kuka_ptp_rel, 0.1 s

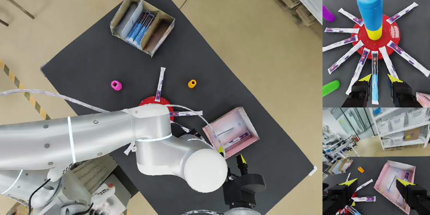R joints 29 -26 -25 122 -14 89 -3, 704 -264 201, 56 53 -64, 37 -85 -37, 85. L joints -45 -86 38 60 6 22 -124, 601 -117 72, 0 14 -99, 100 -1 0, 33. Camera 601 -7 845, 3 4 -100, 77 -64 0

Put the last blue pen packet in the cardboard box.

L: PTP_REL {A1 -0.10, A2 -0.17, A3 -0.06, A4 0.05, A5 -0.08, A6 0.22, A7 -0.27}
L: GRIP(35.0)
